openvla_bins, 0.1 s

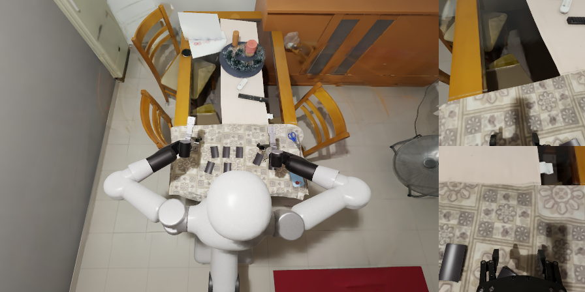R 287 -10 1238, -2 -31 95, 100 -2 1, 62. L -160 -57 1252, 8 -29 95, 99 14 -4, 60. Camera 1278, 1 -31 -95

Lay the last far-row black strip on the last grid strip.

129 127 128 128 128 128 228 128 128 128 128 128 128 221
